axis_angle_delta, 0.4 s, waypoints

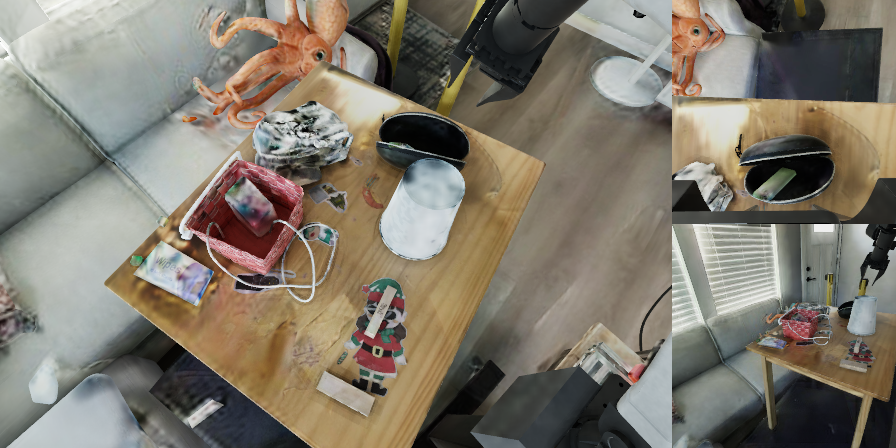R 436 -169 176, 35 -28 -89, -91 -34 -24, 46. Camera 255 230 545, 34 -30 -89, -65 -76 1

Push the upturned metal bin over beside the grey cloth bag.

position: 6.2 -5.2 -8.8; rotation: 0.63 -0.30 0.72 23.0; gripper: 4.6
